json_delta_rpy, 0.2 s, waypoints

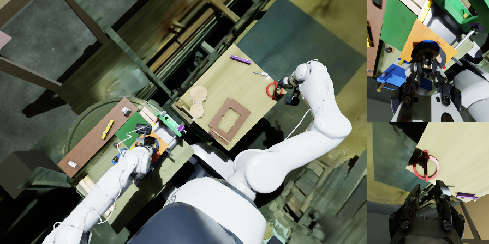R 28 -765 111, 1 -5 -100, 81 59 -2, 34. L 337 -18 212, 13 -16 -98, -81 -58 -1, 21. Camera 231 -151 1132, 7 -8 -99, -73 -68 0

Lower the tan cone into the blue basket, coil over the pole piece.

{"right": {"position": {"x": -1.0, "y": -3.5, "z": -3.3}, "rotation": {"roll": -0.7, "pitch": -0.3, "yaw": -0.7}, "grip": 0.28}, "left": {"position": {"x": -0.2, "y": 0.0, "z": 0.1}, "grip": 0.11}}
